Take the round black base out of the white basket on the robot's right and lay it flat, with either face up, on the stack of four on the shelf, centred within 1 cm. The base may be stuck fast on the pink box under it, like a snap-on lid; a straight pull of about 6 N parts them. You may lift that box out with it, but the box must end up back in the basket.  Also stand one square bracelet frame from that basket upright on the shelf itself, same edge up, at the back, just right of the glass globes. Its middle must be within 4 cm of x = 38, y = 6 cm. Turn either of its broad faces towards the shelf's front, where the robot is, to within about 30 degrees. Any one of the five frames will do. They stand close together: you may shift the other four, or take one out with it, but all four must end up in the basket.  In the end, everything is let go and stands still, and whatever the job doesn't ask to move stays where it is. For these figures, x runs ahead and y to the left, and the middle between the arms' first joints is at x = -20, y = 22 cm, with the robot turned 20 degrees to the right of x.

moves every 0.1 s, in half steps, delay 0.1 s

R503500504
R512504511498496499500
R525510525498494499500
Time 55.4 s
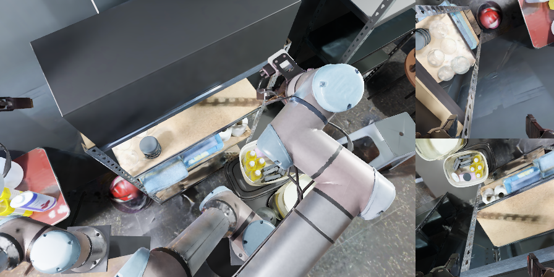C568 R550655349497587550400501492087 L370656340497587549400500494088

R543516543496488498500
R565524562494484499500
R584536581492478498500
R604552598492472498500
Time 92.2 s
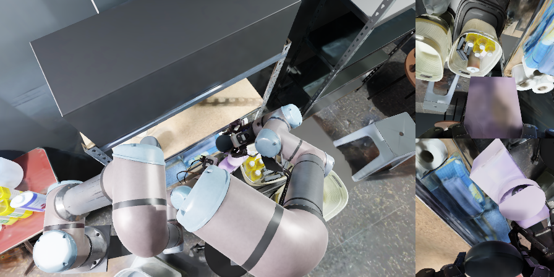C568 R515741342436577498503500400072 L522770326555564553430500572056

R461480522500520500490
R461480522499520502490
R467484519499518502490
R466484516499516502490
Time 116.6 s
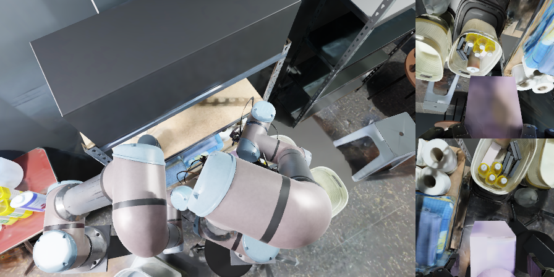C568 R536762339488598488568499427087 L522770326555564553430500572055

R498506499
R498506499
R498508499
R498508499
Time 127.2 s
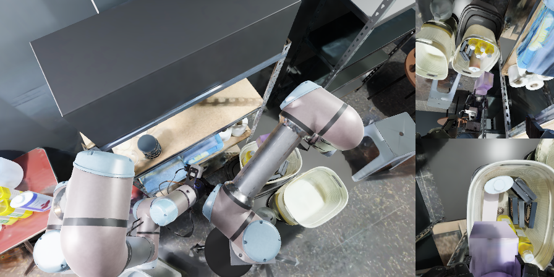C568 R600836387474597497529505404054 L509755314555564553430500572088

R524656510500518504490
R517624507500514504490
R510586503501510503490
R504552502
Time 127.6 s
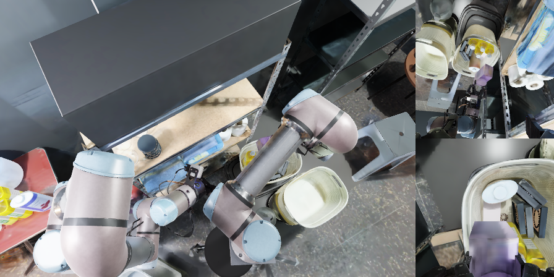C568 R604854389473596499522505403054 L509755314555564553430500572088

R500528500
R500516500
R498508499
R497506501
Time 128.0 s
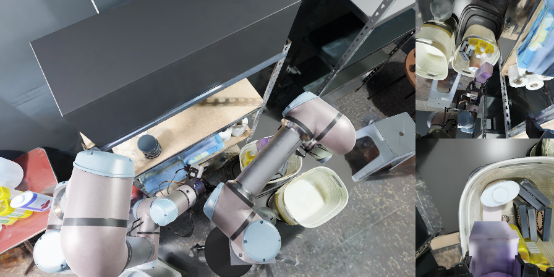C568 R604858389472596499520505402054 L509755314555564553430500572088

R497502501
hold
hold
hold
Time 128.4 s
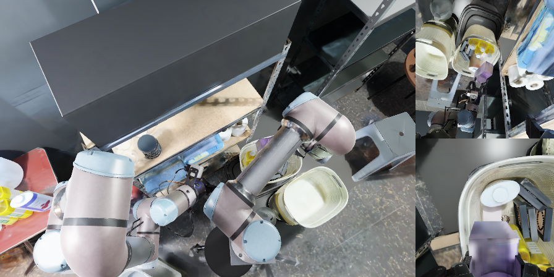C568 R604859389472596500520505402054 L509755314555564553430500572088

hold
R502510501497498501490 L495496497
R502522501495498502490 L488494496499502502500
R504534502494500503490 L485492494
R504544502491500504490 L482490491
R504548502491500504490 L482488491
R504550502491500504490 L481488490
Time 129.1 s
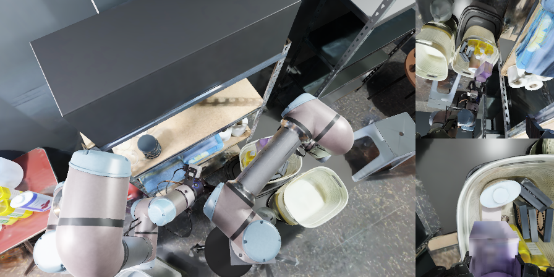C568 R604862389471596497520503402054 L508754313555565553431500572088

R504542502492500502490 L484490492
R504542502 L482488491
R503542499 L481488490499500502500
R503546499 L477486488
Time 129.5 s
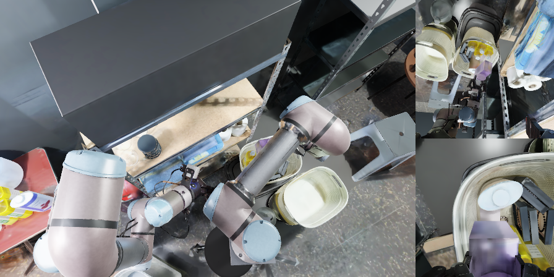C568 R605868390470595494520500402054 L505753312555565553431500572088

R503548499 L475486487
R503548499 L475486487
R504544500 L472482485497500501500
R506540501 L469480486496500503500
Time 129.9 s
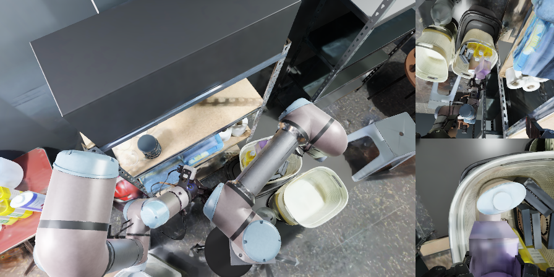C568 R605873390470595494520500402054 L503751311554566552431500572088

R509536500 L466478484
R507528499 L469482486
R507528499501500498490 L468482483
R508528498502500496490 L466482482499502502500
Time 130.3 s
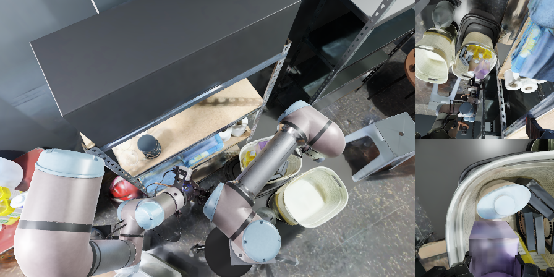C568 R605878390470595494520500402054 L498749309554567551431500572088

R510530498 L464480483
R509526500500500496490 L469482486499502502500
R505530498502500492490 L471482487
R502536496503500490490 L473484488496502503500
